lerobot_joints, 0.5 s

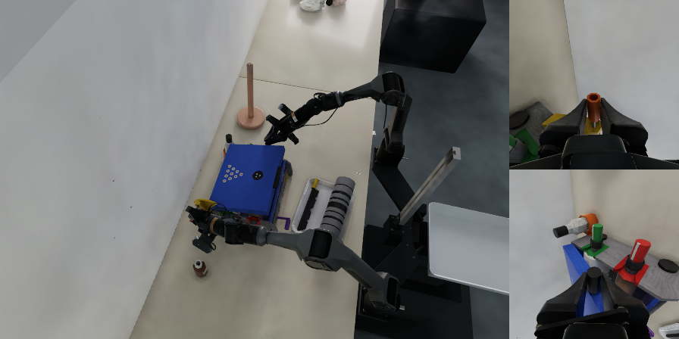R joints 9 101 -67 42 18 57, 465 -172 166, 65 31 -69, -73 0 -68, 18. L joints -6 135 -112 -43 23 -52, 642 197 141, 76 -31 -57, 60 0 80, 17. Camera 316 639 1234, 13 -52 -84, -97 -25 0
{"right_j1.pos": 9.0, "right_j2.pos": 101.0, "right_j3.pos": -67.1, "right_j4.pos": 42.2, "right_j5.pos": 18.4, "right_j6.pos": 56.9, "right_grip.pos": 18, "left_j1.pos": -6.3, "left_j2.pos": 135.3, "left_j3.pos": -112.3, "left_j4.pos": -43.2, "left_j5.pos": 22.9, "left_j6.pos": -51.8, "left_grip.pos": 17}

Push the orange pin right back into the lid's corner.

{"right_j1.pos": 9.3, "right_j2.pos": 103.0, "right_j3.pos": -63.5, "right_j4.pos": 50.0, "right_j5.pos": 15.6, "right_j6.pos": 49.2, "right_grip.pos": 0, "left_j1.pos": -6.3, "left_j2.pos": 135.3, "left_j3.pos": -112.4, "left_j4.pos": -43.2, "left_j5.pos": 22.9, "left_j6.pos": -51.8, "left_grip.pos": 0}
